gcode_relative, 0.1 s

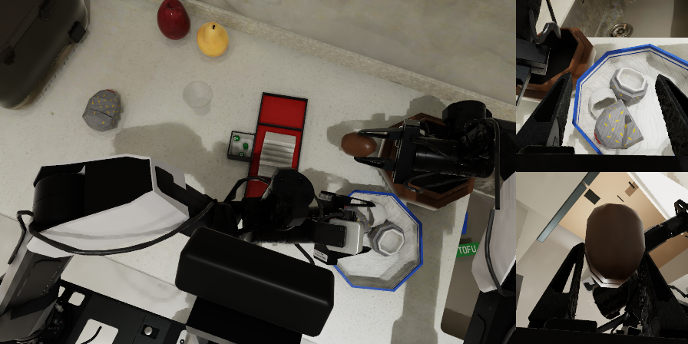R 424 -108 179, -15 98 -14, -76 -20 -62, 40. L 290 -143 190, 32 -89 -33, -93 -23 -29, 65. Camera 156 0 781, 27 8 -96, 32 -95 1

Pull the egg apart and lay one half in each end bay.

T1 G91 G1 X0.0 Y0.0 Z0.0 A0.0 B0.0 C0.0 S36.6
T2 G91 G1 X8.9 Y10.5 Z0.5 A-2.3 B-3.3 C-1.7 S63.8
